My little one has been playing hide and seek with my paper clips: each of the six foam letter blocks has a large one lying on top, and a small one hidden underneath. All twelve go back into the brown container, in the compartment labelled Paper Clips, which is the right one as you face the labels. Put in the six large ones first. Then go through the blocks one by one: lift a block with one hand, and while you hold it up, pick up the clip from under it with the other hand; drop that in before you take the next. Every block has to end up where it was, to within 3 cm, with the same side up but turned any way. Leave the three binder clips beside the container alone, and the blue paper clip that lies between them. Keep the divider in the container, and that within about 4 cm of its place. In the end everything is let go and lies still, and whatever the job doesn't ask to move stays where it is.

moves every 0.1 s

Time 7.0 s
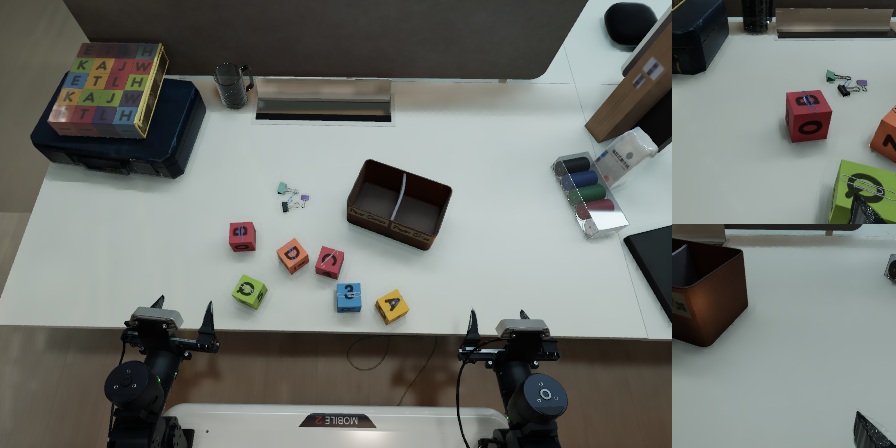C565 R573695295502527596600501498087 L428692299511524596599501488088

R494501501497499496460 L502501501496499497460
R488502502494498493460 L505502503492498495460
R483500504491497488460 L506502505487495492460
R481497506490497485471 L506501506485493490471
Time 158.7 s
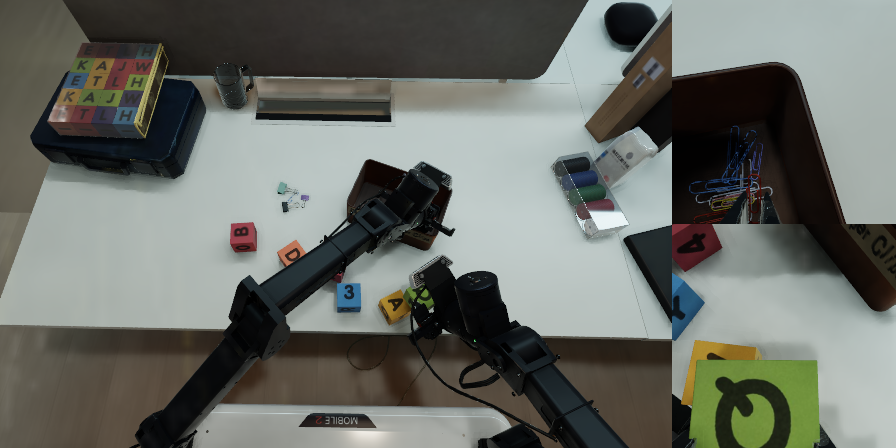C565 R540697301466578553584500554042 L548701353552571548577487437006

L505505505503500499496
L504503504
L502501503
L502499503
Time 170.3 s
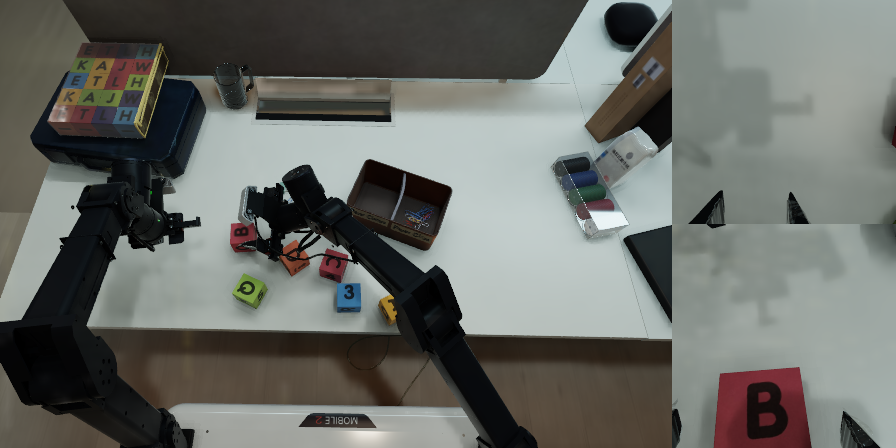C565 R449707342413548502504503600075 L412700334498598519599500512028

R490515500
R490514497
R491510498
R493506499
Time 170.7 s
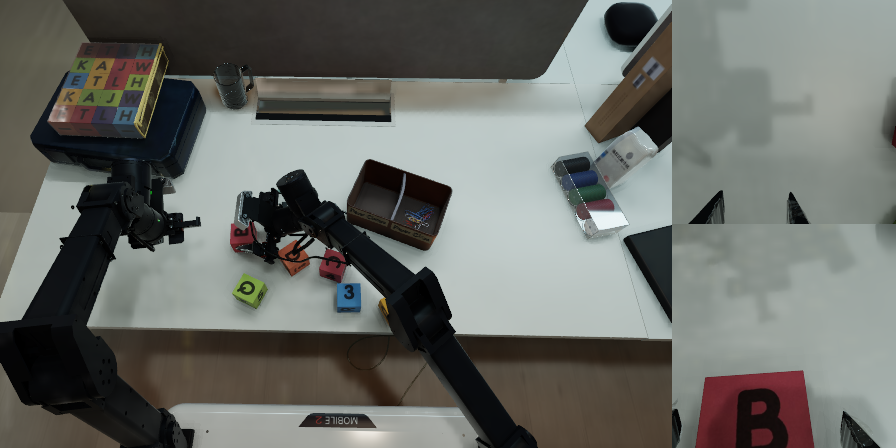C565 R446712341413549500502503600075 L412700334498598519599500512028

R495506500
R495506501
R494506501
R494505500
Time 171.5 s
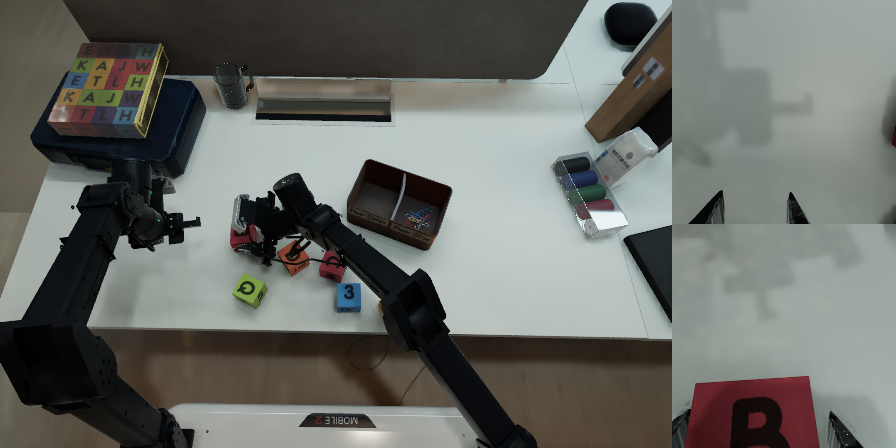C565 R444715341413549500502503600053 L412700334498598519599500512028

R499499501500501500476
R499500501500501500494
R499500500500501500495
R499500500501500500495
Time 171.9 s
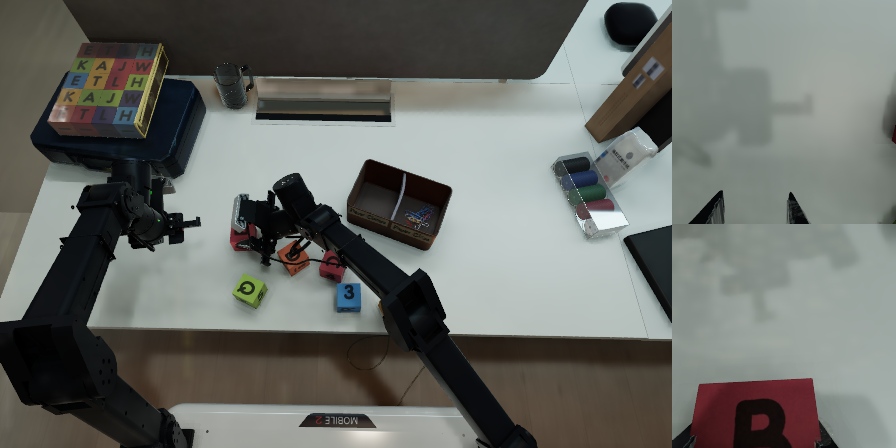C565 R444715341413549501503503600044 L412700334498598519599500512028

R500500500500500500505
hold
hold
R500491500
R500483500
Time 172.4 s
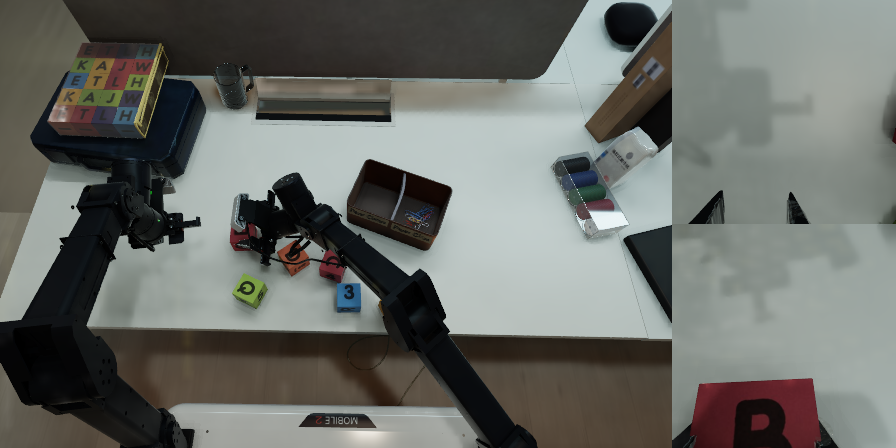C565 R444715341413549501503503600044 L412700334498598519599500512028

R502472499500501500500
R503465498500503499500
R509460496500504500500
R514461494501503500500
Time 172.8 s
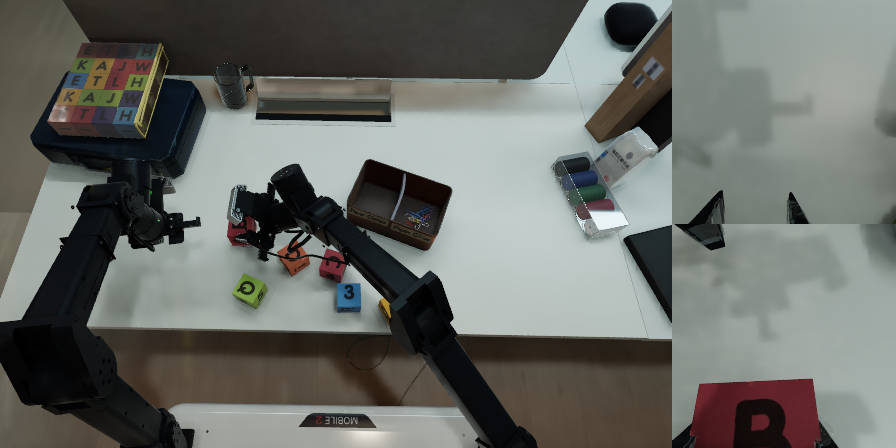C565 R446703340414550503506503600044 L412700334498598519599500512028

R522471492501503500500
R528479491501504501500
R532486491501504501500
R532489492502504502500
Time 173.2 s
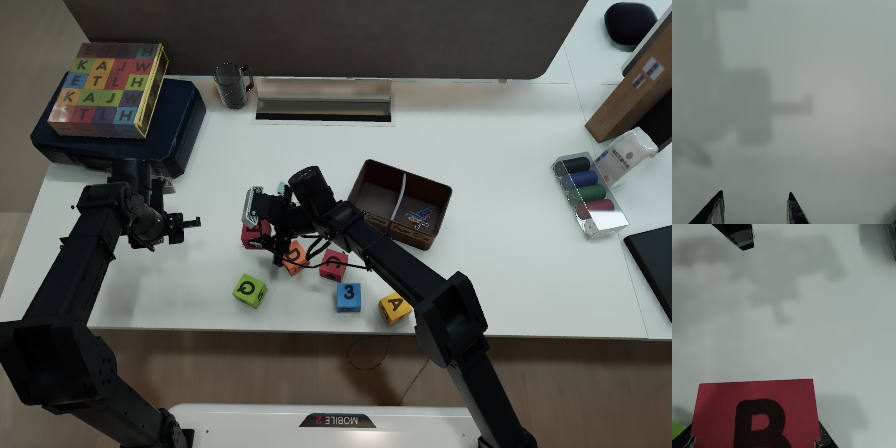C565 R456697335414551506510504599044 L412700334498598519599500512028

R532492491502504501500 L507503502499502500500
R532494490502504501500 L515506504497504501500
R533495490502504501500 L525510507495507501500
R533495490502504502500 L530512508494508501500
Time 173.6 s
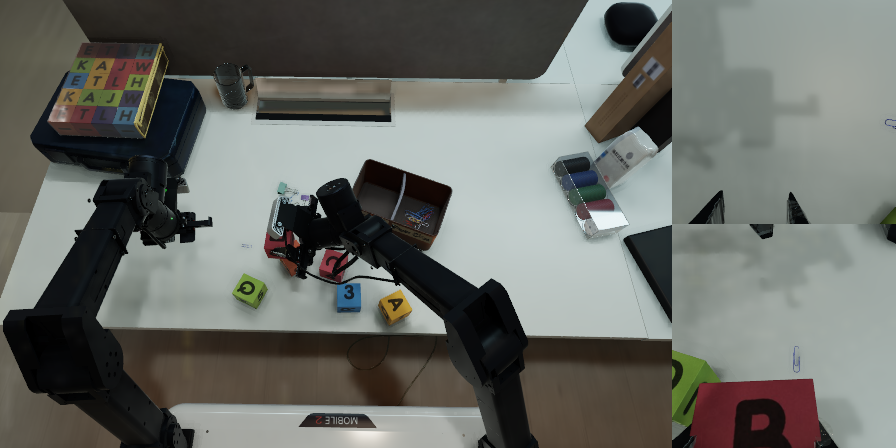C565 R468697330415552510514504599044 L419702335499599515600500506028

R533496490502504502500 L532513508494509501500
R533495490502503502500 L532513508493509501500
R532496489502503501500 L532513508493509501500
R532496488502503502500 L531513507493509501500
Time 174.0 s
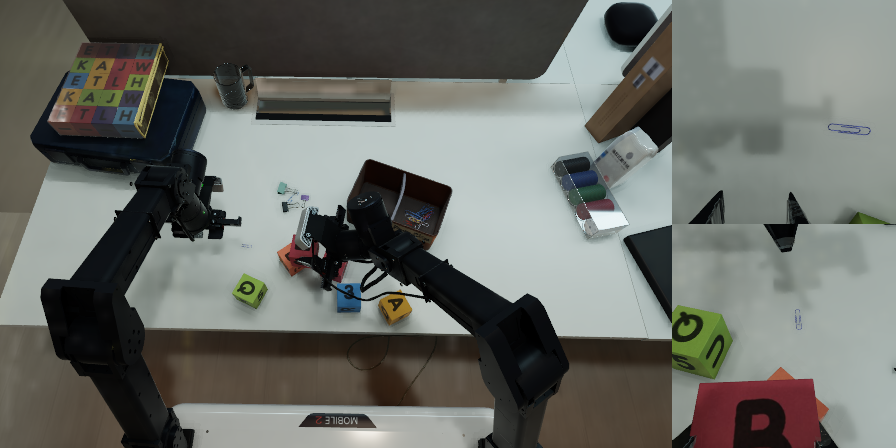C565 R481697325416552515520503598044 L431707339500600507600501493028

R532496487501503502500 L528512505494508501500
R532496487501502502500 L525511505495507501500
R532496487501502502500 L519510504496506500500
R532497486501502502500 L515510503496505500500
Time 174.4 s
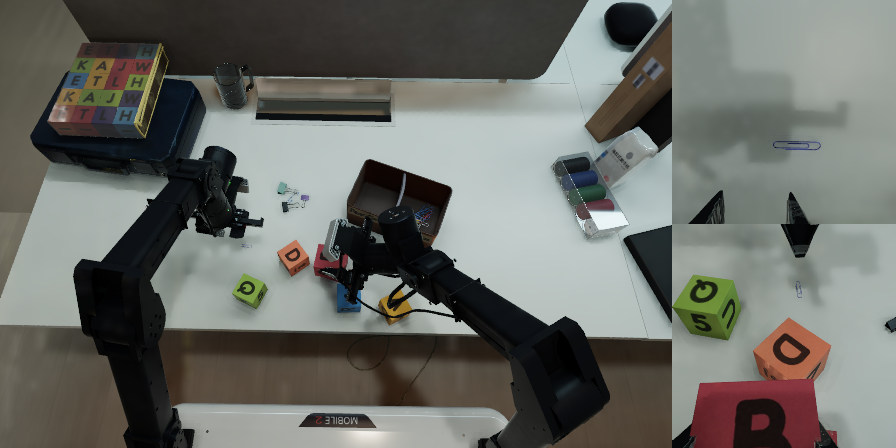C565 R494696319416551520525504597044 L441711341500600501599500484028

R532498486501502502500 L512509502497503500500
R532498486502502501500 L510508502498502500500
R532498486502502501500 L509506501498502500500
R532498486501502502500 L507506501
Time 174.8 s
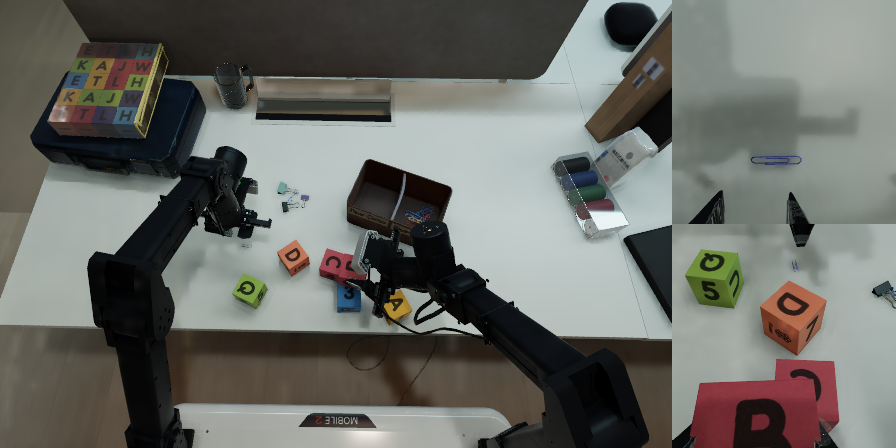C565 R505696315417551524529502596044 L444713342500600499598500482028

R532499485 L506506501
R532500484500501502500 L507506501499502500500
R532500483500502501500 L505503501
R532501483 L503502501
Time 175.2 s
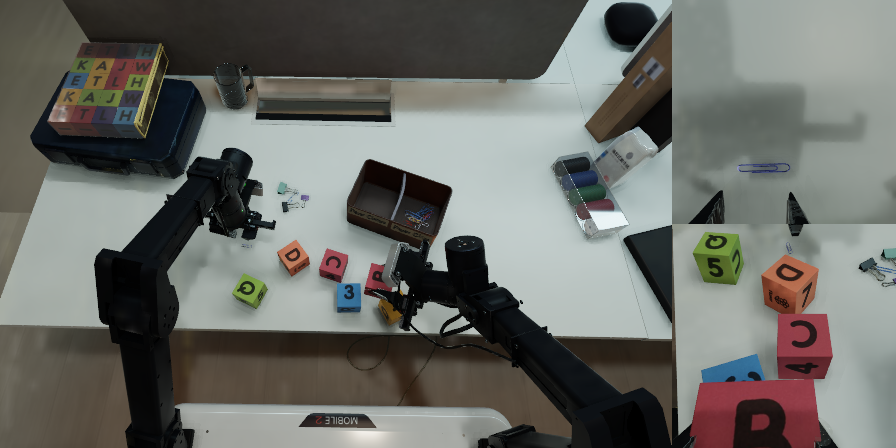C565 R519696309418549528533502594044 L446715342500600498598500480028

R529501484500501501500
R524502485499501502500
R520501488
R511500492
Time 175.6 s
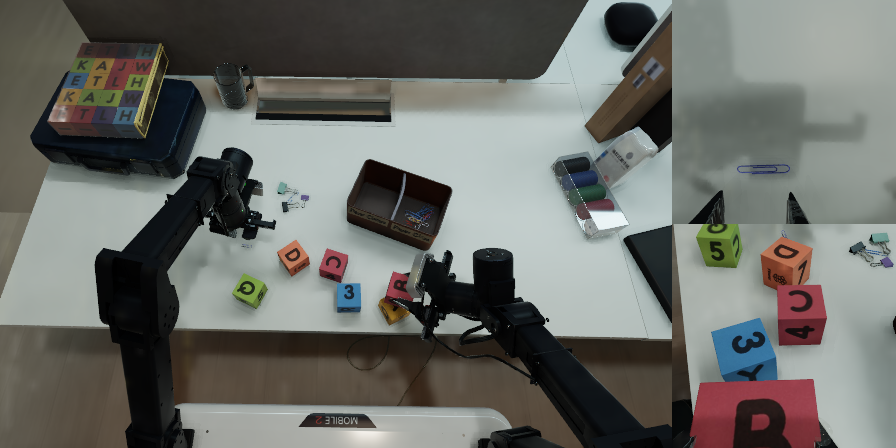C565 R528696305418549531536502593044 L446715342500600498598500480028

R508500492500499501500
R509501492
R510501492499500501500
R508501493
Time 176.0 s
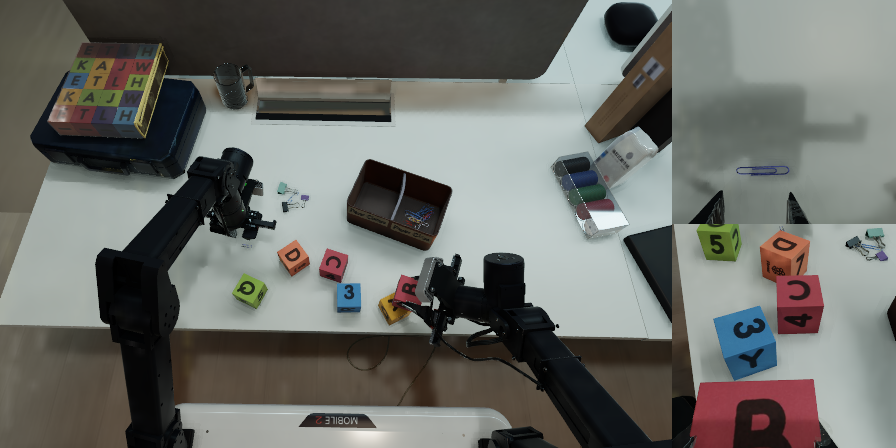C565 R531696304419549532537501593044 L446715342500600498598500480028

R506500493
R506500493
R506501493499499502500
R505501494
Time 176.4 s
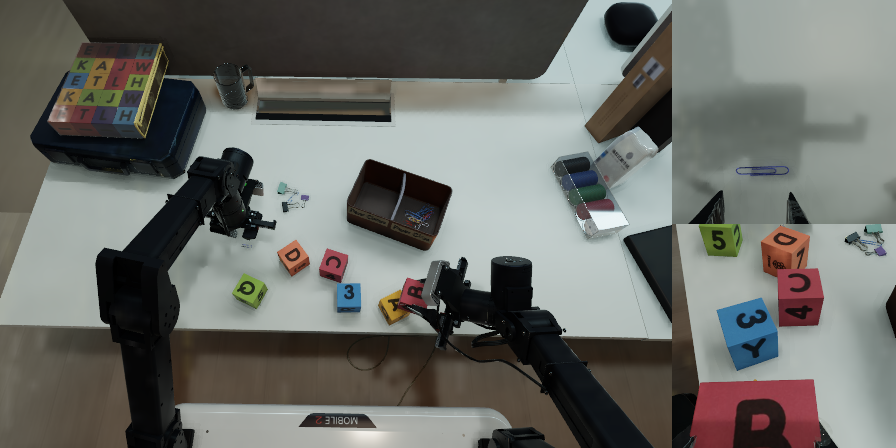C565 R534696302419549532537501593044 L446715342500600498598500480028

R502500495
R500500496
R500500496
R499500497
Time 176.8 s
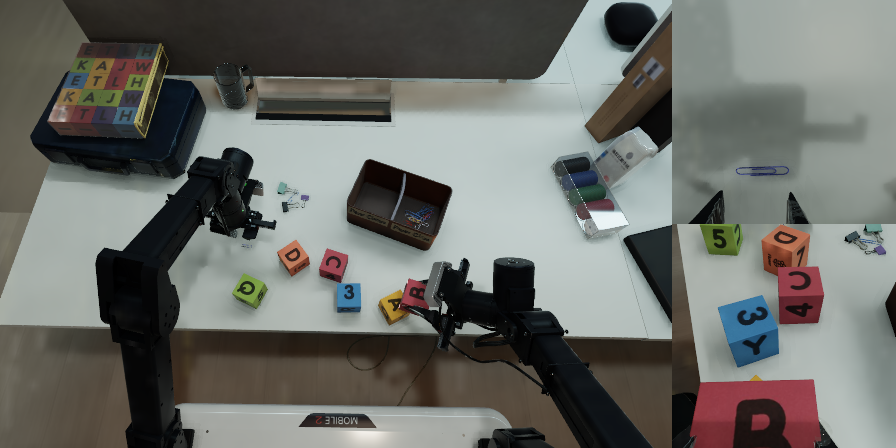C565 R534696302419549532537501593044 L446715342500600498598500480028

R499500497
R499500497
R499500497
hold
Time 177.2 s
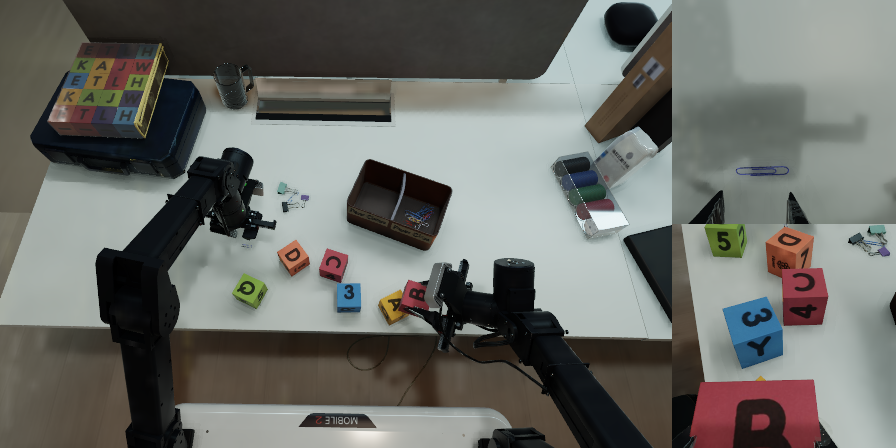C565 R534696301418548531537502593043 L446715342500600498598500480028

hold
hold
hold
L500500500500520500500
L500500500500541500500
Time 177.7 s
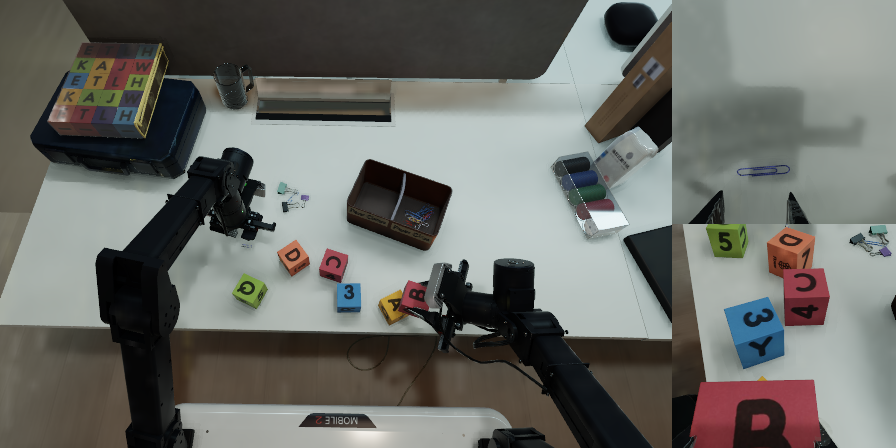C565 R534696301418548531536502593043 L446715342500600498594499467028

L500500500500554500500
L500499500500558500500
L500500500500559500500
L500500500500559500500
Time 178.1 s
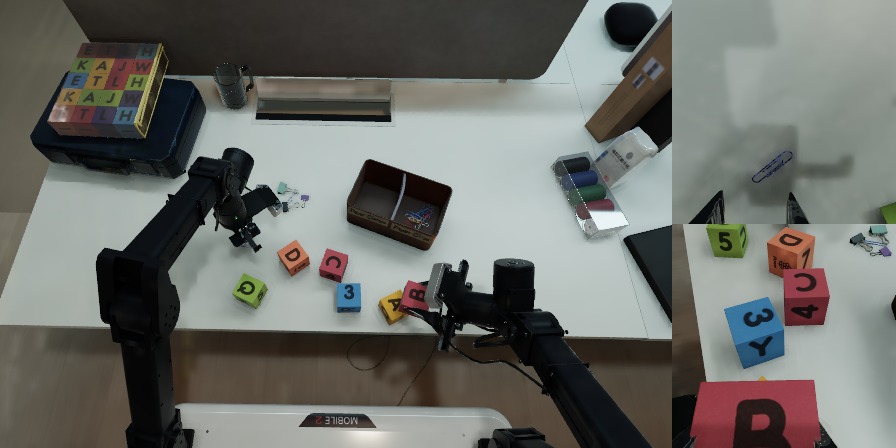C565 R534696301418548531536502593043 L447715343500600498551498414028

L500504498500546500500
L500507496500534500500
L500509495500526500500
L500508496500524500500
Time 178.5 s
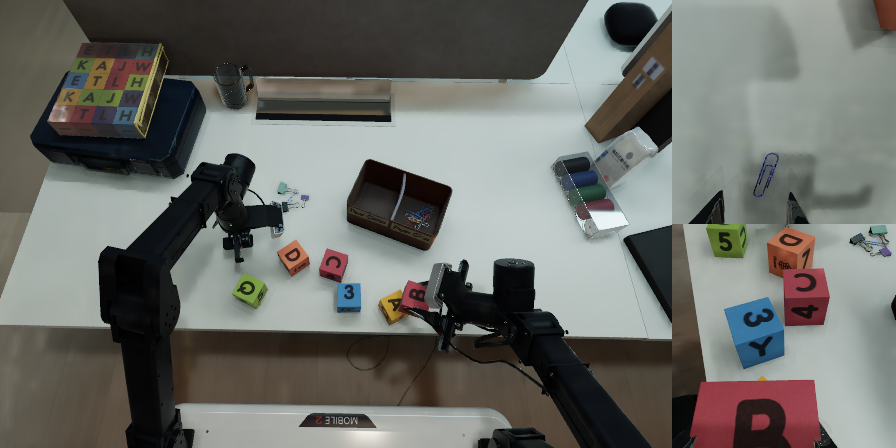C565 R534696301418548531536502593043 L447718341499600497514497401028

L500507497501523500500
L500507497501521500500
L500503498501515500500
L500502499501509500500
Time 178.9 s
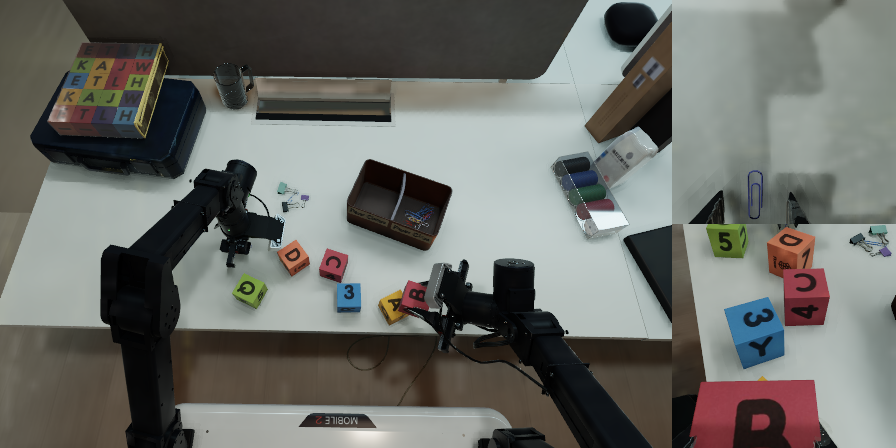C565 R534696301418548531536502593043 L447722340499600497489497401028

L500503500501505500500
L500505499501504500500
L500506499500503500500
L500506499
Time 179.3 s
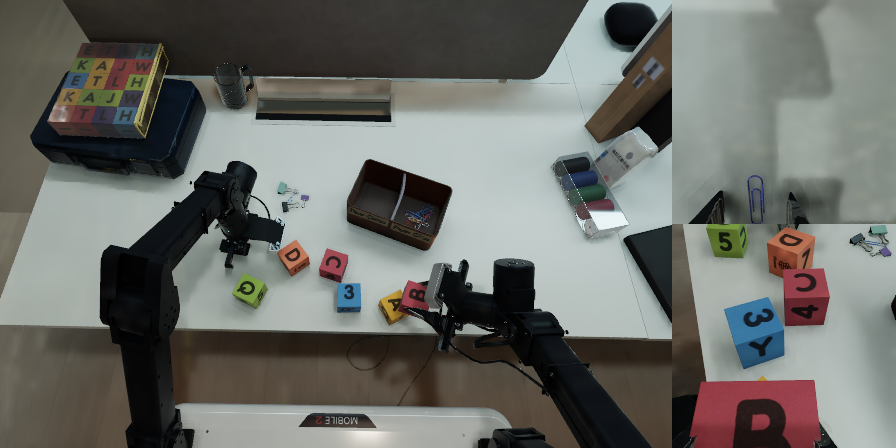C565 R534696301418548531536502593043 L447723340499600498484498401028

L500506499500502500472
L500506499500501500472
L499505495498500500485
L499506493
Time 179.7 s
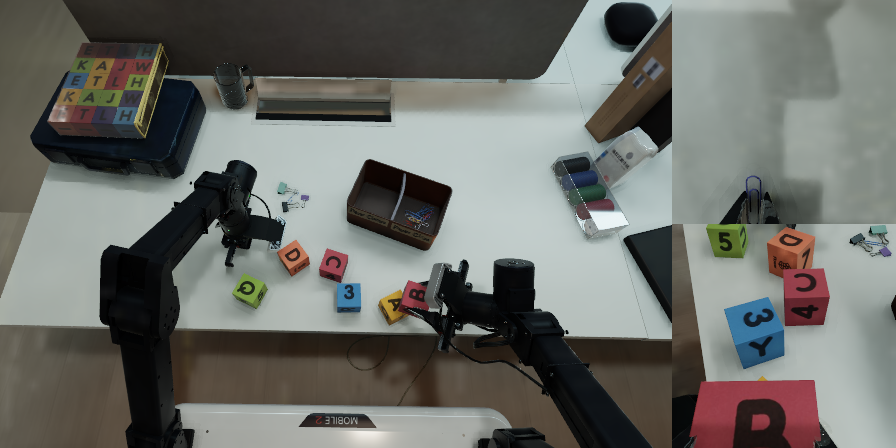C565 R534696301418548531536502593043 L448723342500600501482501402006

L499506493
L499505493
L499505493497500501496
L499506493497500501496
L499506493497500501496
L499505493497500500496
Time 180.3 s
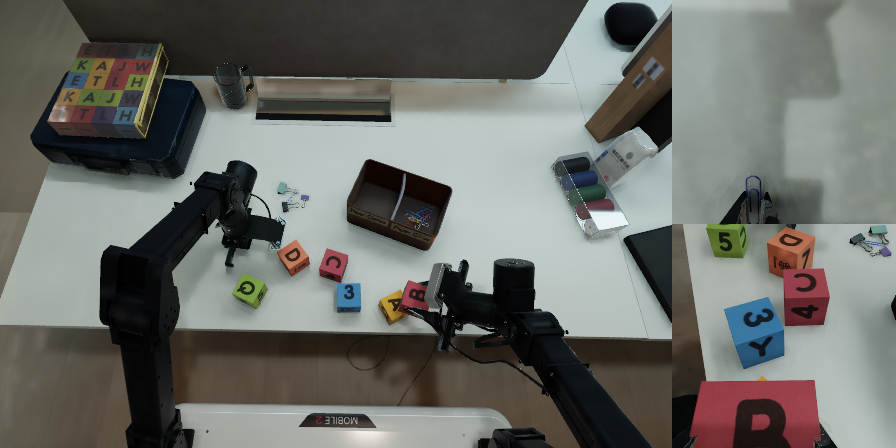C565 R534696301418548531536502593043 L448723342499600501482501402006

L499505493497500500496
L500498494500498497496
L500491494503496494496
L509482496507493489496
L516473503512491487496
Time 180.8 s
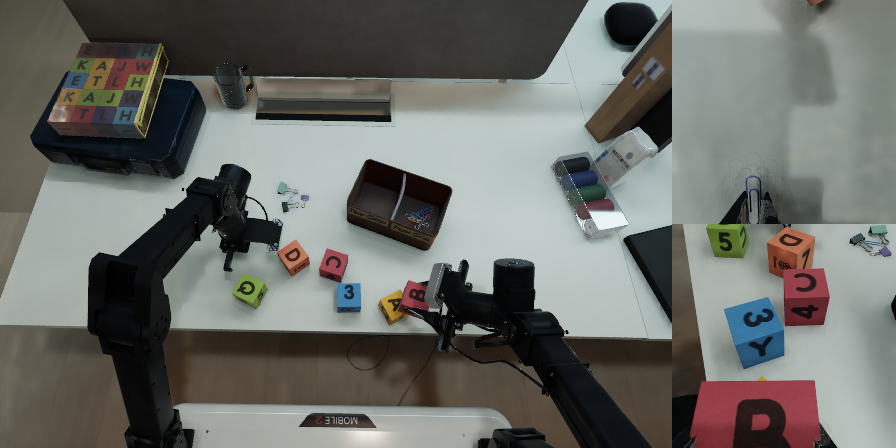C565 R534696301418548531536502593043 L449719340507600506487507401006

L526472507514490485496
L532476506514490484496
L536481506512490484496
L536482508511490484496
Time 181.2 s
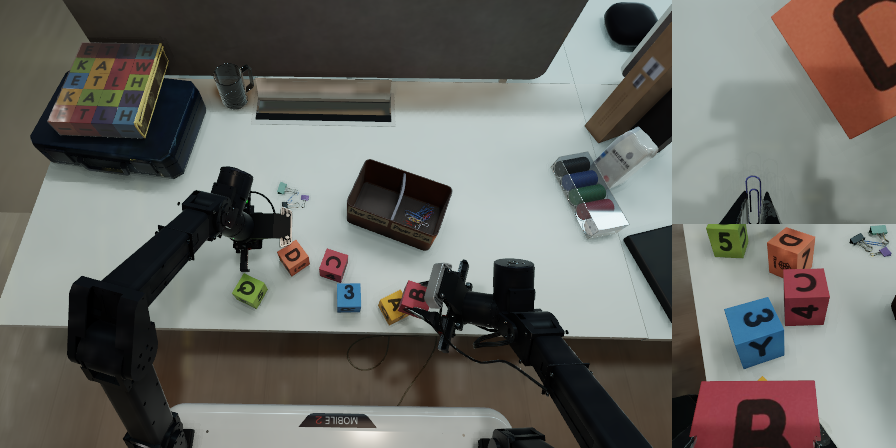C565 R534696301418548531536502593043 L459712341522595523501524403006

L536482509510489484496
L536482508509489484496
L537482508508490484496
L537482508507490485496
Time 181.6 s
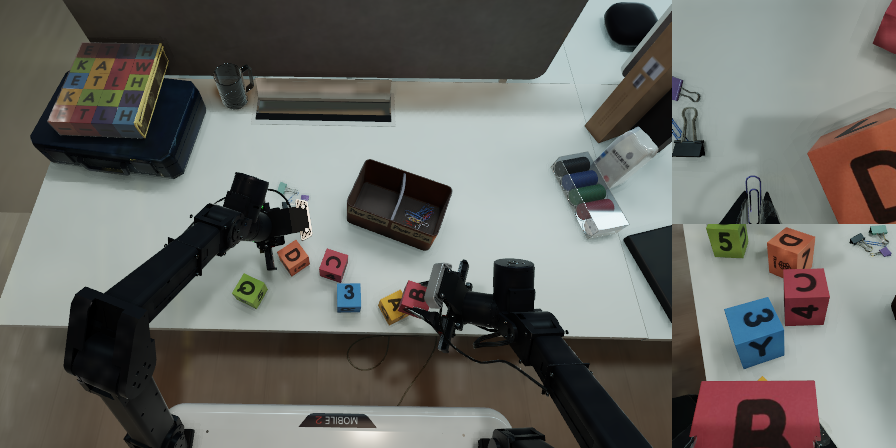C565 R534696301418548531536502593043 L472707343535587536517532407006

L536482508505491485496
L535481508505491486496
L535481508504491486496
L536481508503491487496
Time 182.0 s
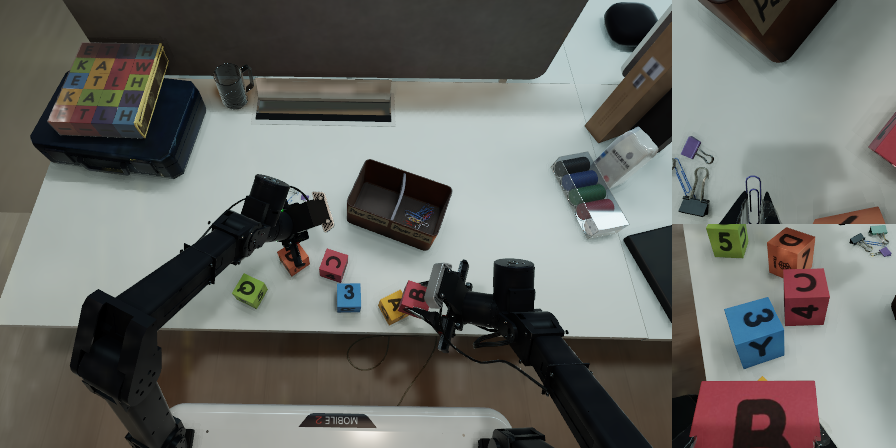C565 R534696301418548531536502593043 L484702345543580542529532410006

L535481509502491487496
L534482509502491488496
L534484508501491489496
L534483508500491489496
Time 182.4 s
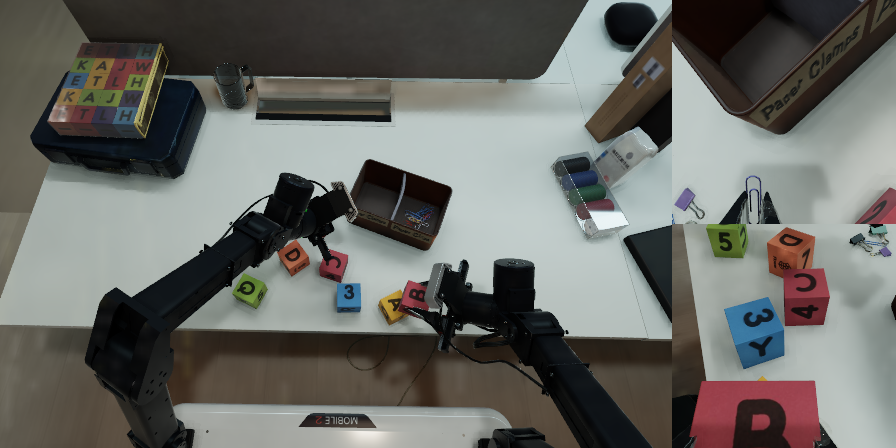C565 R534696301418548531536502593043 L498696347549573548543528414006

L534483509499491489496
L534483509498491490496
L534483508498492491496
L533484506497492491496
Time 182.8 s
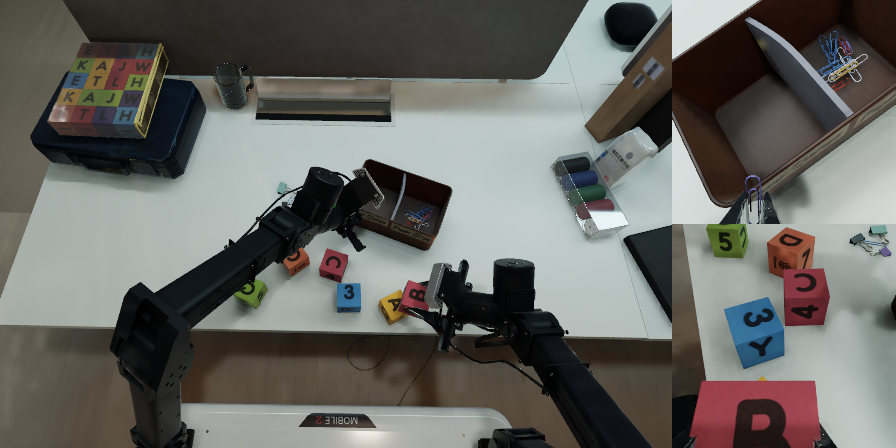C565 R534696301418548531536502593043 L512691349553568551553521418006

L532485506496492492496
L532485506495492493496
L532485506495492493496
L532486505494492493496
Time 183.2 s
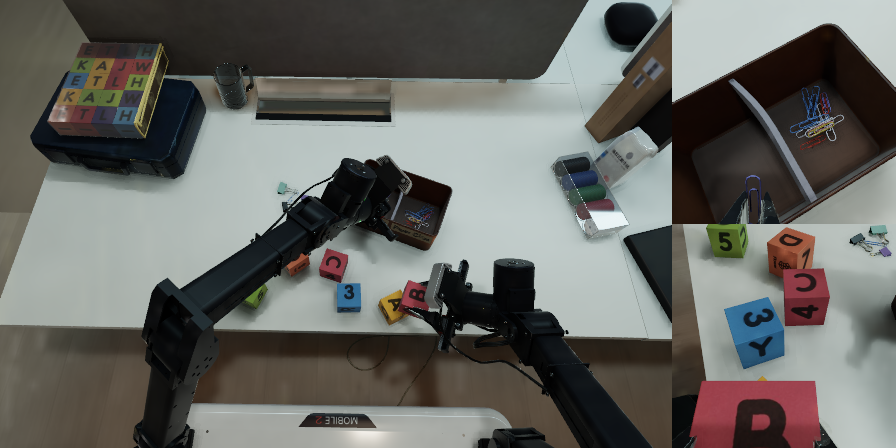C565 R534696301418548531536502593043 L525685351554566552560512421006

L532488506494492494496
L532490505494492494496
L532497505493492495496
L532503505493492495496
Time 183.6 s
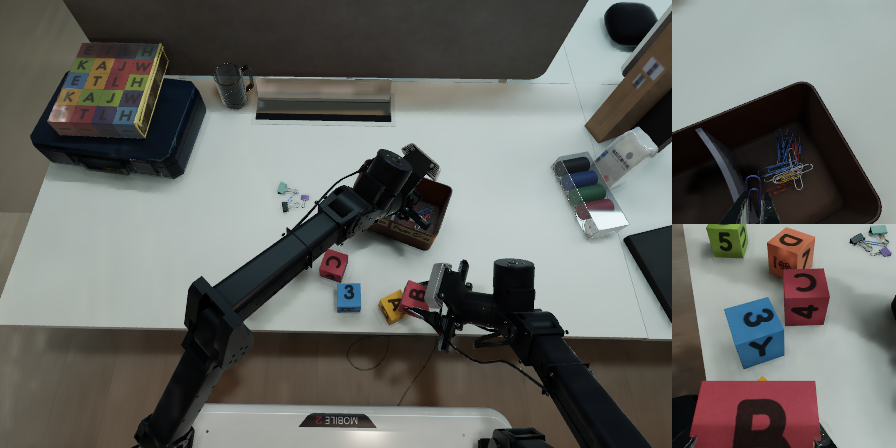C565 R534696301418548531536502593043 L538683353555566551567502426006

L527516504493492496496
L523524503493492496496
L516526503493492496496
L510523503495493496496
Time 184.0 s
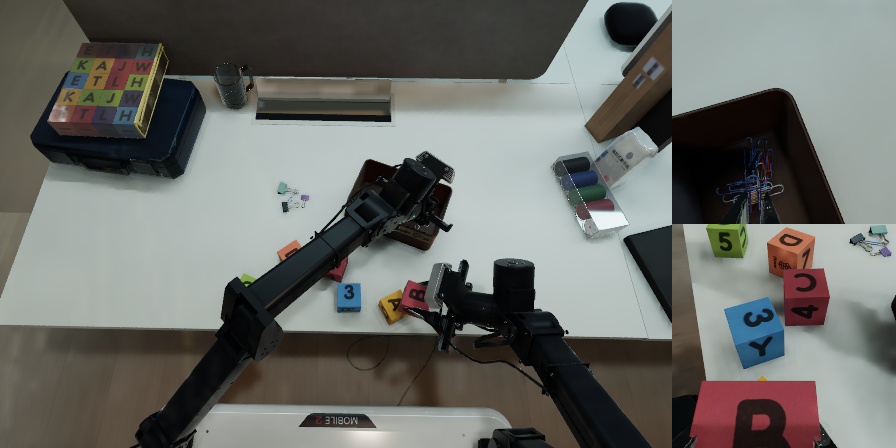C565 R534696301418548531536502593043 L546692353553569550572494431006

L506516503496494496496
L505506504499496497496
L505505503500497498496
L504505503501497498496
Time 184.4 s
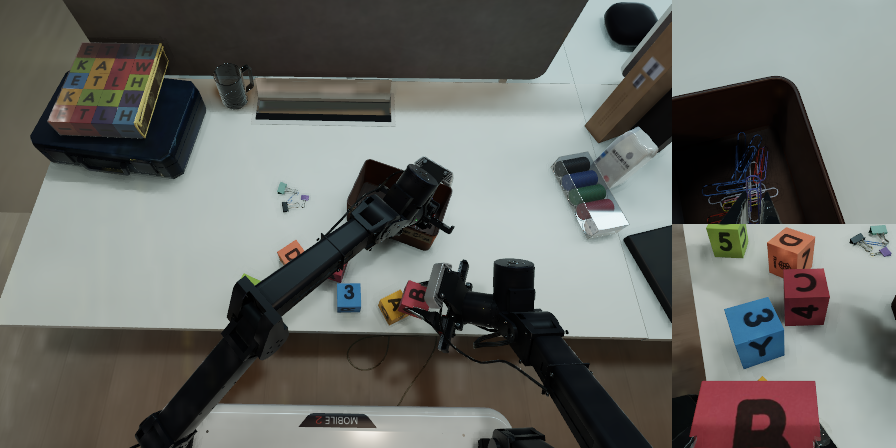C565 R534696301418548531536502593043 L548698354552570549575490435006

L504505503501498498496
L504505503500498498496
L503504503500498498496
L503504503
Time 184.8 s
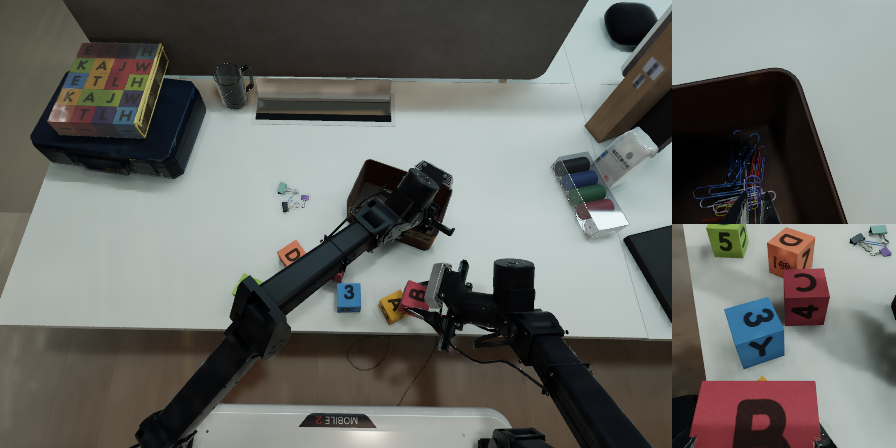C565 R534696301418548531536502593043 L548701354552570549576489436006

L504503503501498498496
L504504502
L503501502
L502498502
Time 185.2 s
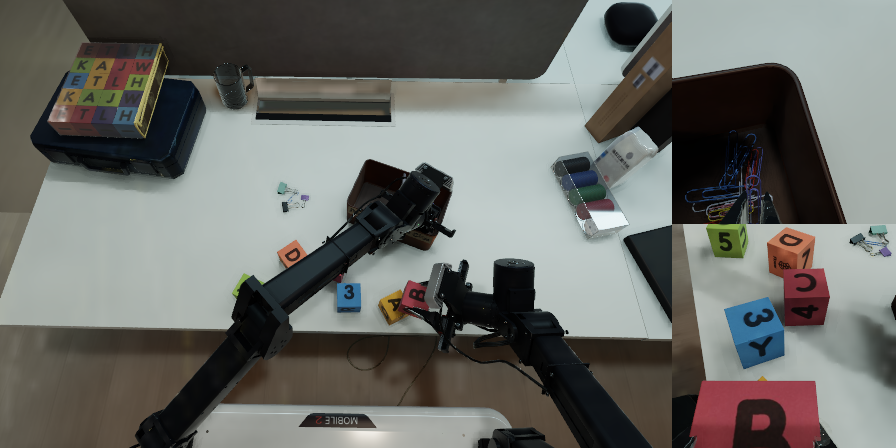C565 R534696301418548531536502593043 L549703354552570549576488437006

L501497503
L501497503
L501497503
L501497503
L500497502
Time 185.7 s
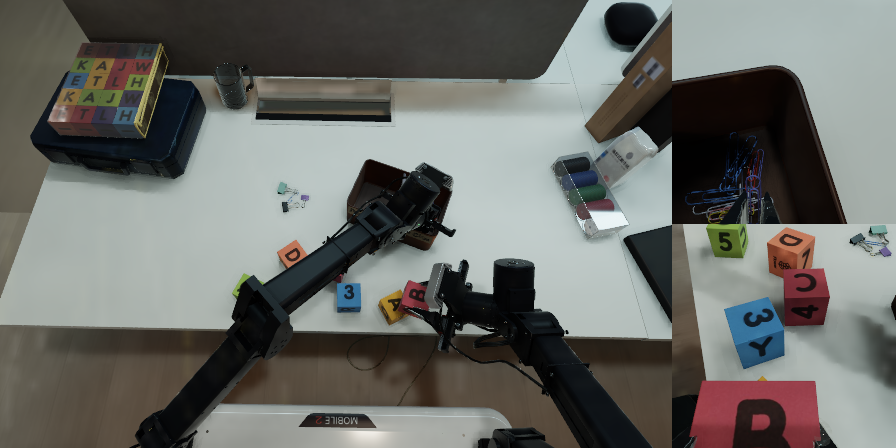C565 R534696301418548531536502593043 L549703354551570550577488437006

L500497501
hold
L500497500
L500497500
L500497500
L500498500
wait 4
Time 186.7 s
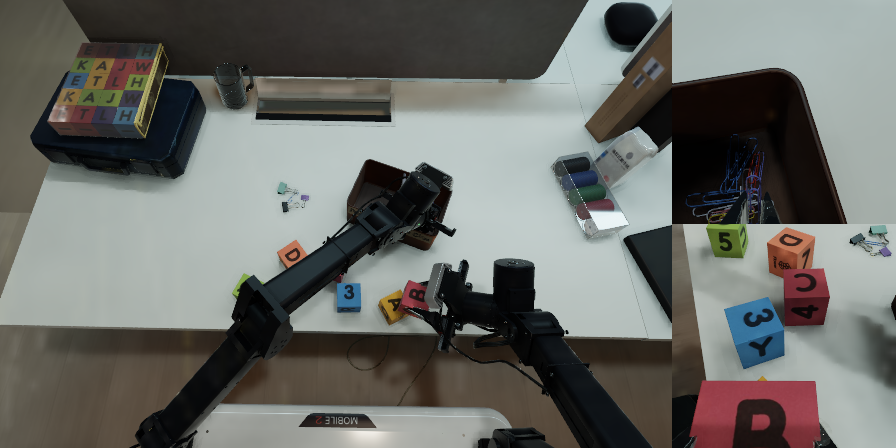C565 R534696301418548531536502593043 L549703354552569550577488437006

hold
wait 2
L500499500500500499514
L500498500500500500514
L498491500499500499510
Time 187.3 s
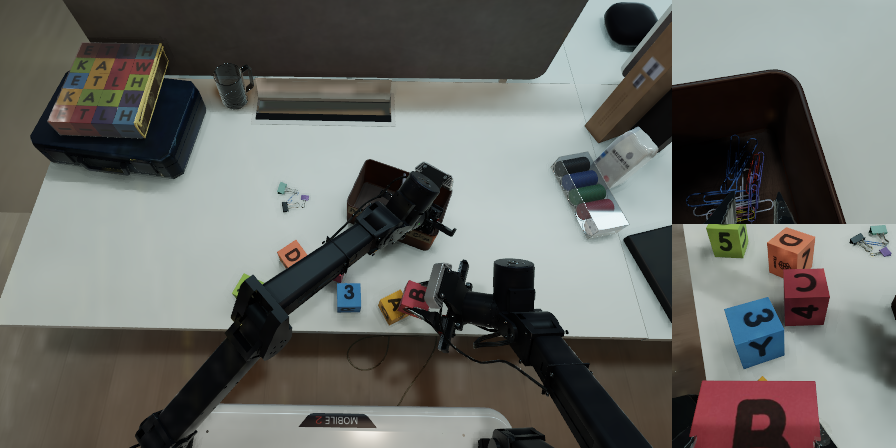C565 R534696301418548531536502593043 L549703354552569550577488437017

L495484499
L486480496497498500500
L479474494497497499500
L472478492496496498500
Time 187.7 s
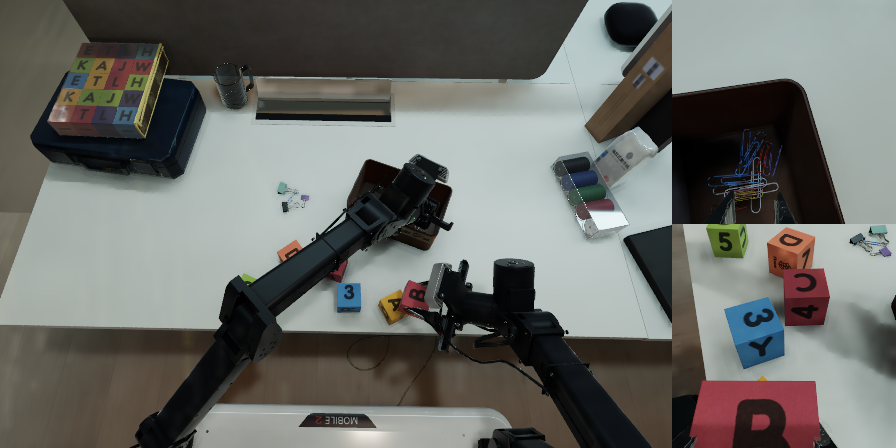C565 R534696301418548531536502593043 L544694353551570550579486440018

L468486492496496498500
L465495492496496499540
L465499491496496499540
L465500491497495498539
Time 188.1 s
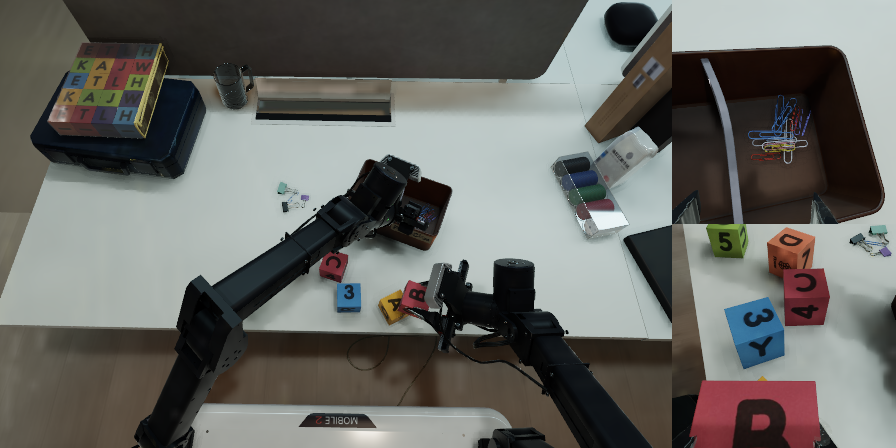C565 R534696301418548531536502593043 L530691349549572550582482445056

L466501491497495498520
L466501492496496499508
L465502491496496500500
L464503491496495500500
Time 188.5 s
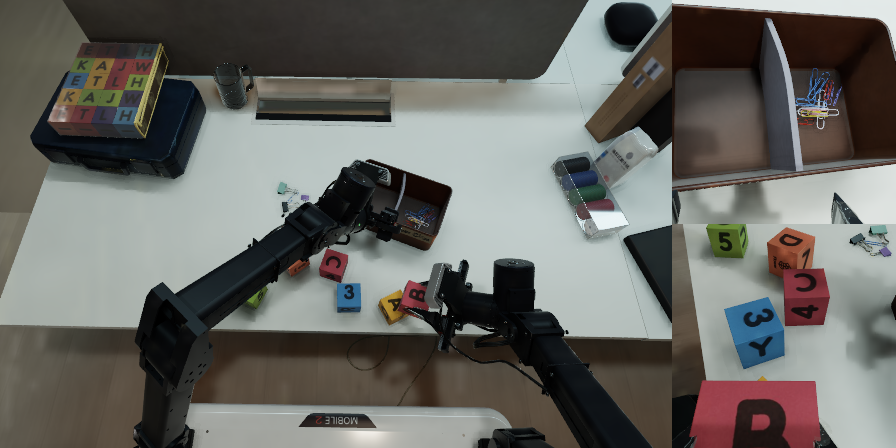C565 R534696301418548531536502593043 L518690346546573550585480450069

L465504490496495500500
L465504490496495500500
L464504490496496501500
R493500504 L464504490496496501500
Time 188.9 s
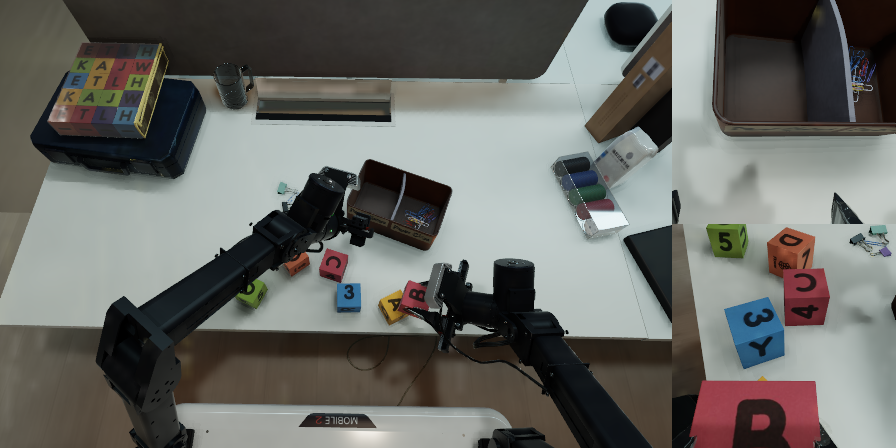C565 R534696301418548531536502593043 L502690342542576550588479458069

R485500507500499500500 L464505490495495501500
R475501513500498499500 L464506489495495502500
R469500518501498499500 L463506488494495502500
R467500519501499499500 L463507488494495503500
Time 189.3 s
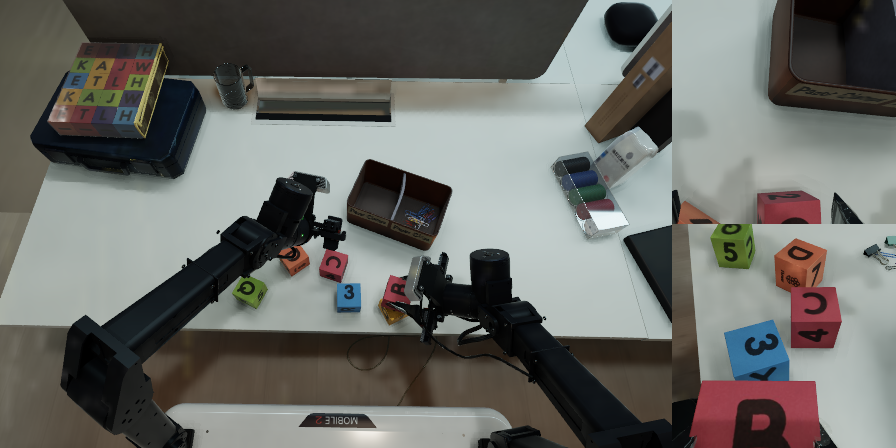C565 R524696304416548527532503595043 L488690339537578550591478465069

R467499519501499499500 L463507488495495503500
R467499520501499499500 L463507487495495503500
R466499520501498499500 L463507487494495503500
R466500519 L463507487494495504500
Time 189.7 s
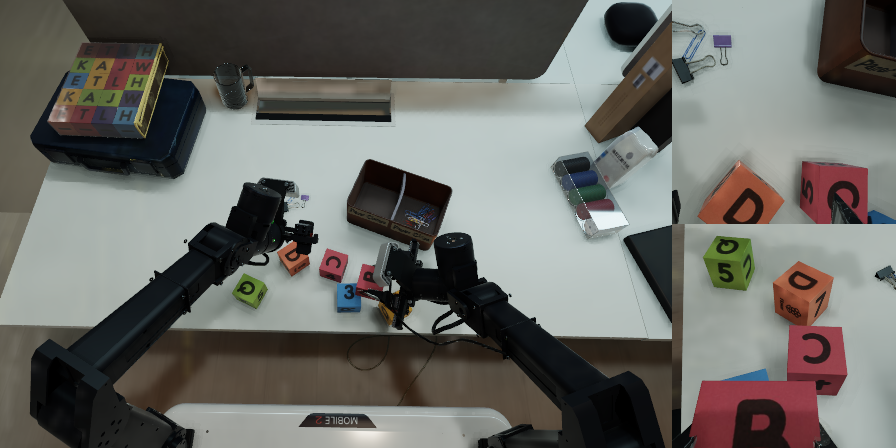C565 R511697310416549523528503596043 L474690335531581549594479474069

R466500519501499499500 L463508487494495504500
R467499519501498499500 L463508487494495504500
R467499519501498499500 L463507487495496504500
R466500518501498500500 L463507486495496504500
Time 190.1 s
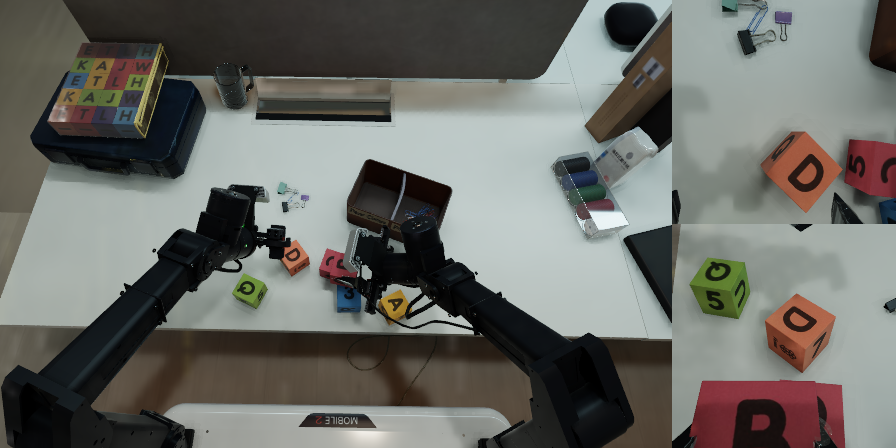C565 R499697317415549519523503597043 L461691331524584548597482482069

R466501517500498499500 L463507486494495505500
R466500518501498499500 L464508486494495505500
R466499518501498499500 L463508486494495505500
R466501517 L461508486495495505500
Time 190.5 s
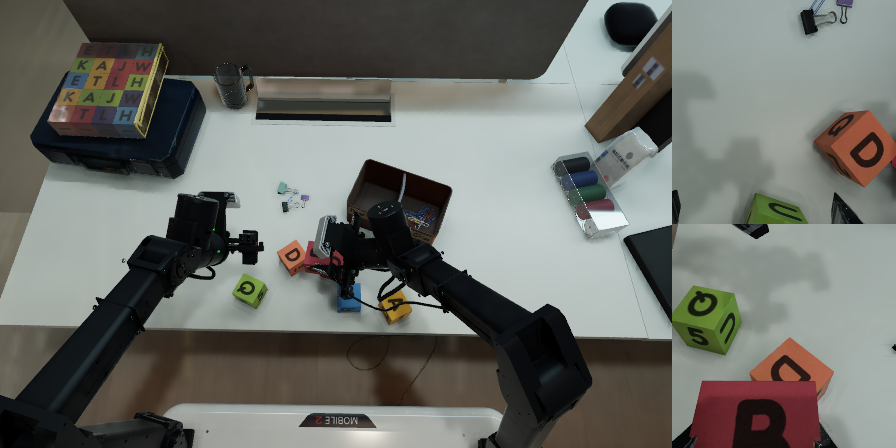C565 R486697323414549515519502598043 L447691328517587547599486490069

R466501516500499499500 L462507486495494505500
R466501516500498500500 L462507486495494506500
R466501516500498500500 L463507486494494506500
R466501516500498499500 L465507487495495505500
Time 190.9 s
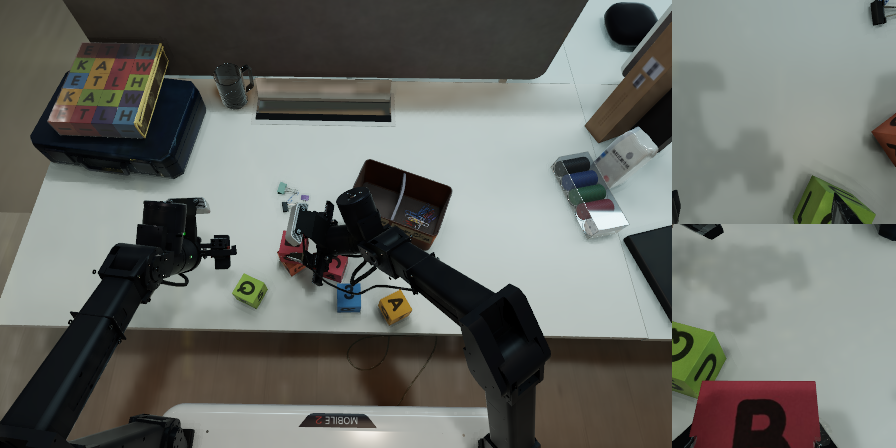C565 R473698329414549512515502599043 L433691324508589545600492499069

R466501515500498499500 L469507488495496505500
R466501515500498499500 L475507489495497504500
R467502516500498499500 L480507490496497503500
R466502516500498499500 L484506491496498503500
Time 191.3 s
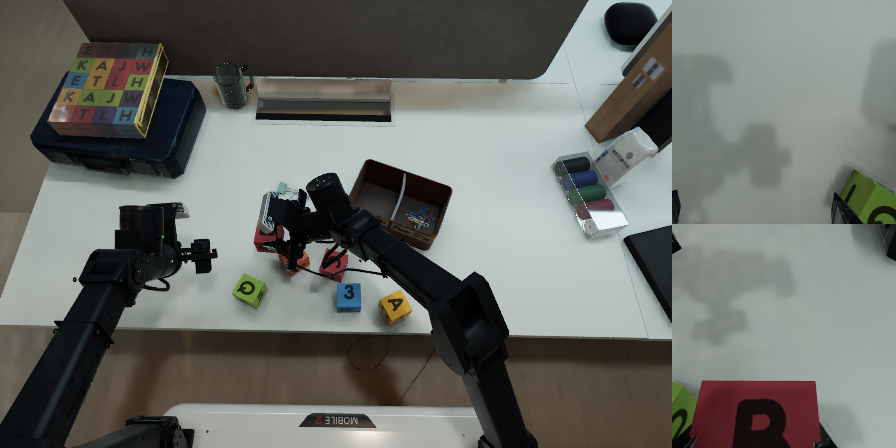C565 R461698334413549508511502599043 L425692322502590544600496504069

R466503515500498499500 L486506493496498503500
R468508513500497499500 L488506494496499502500
R469513513500497499500 L489505494497499502500
R477520509500498500500 L492505494497499501500
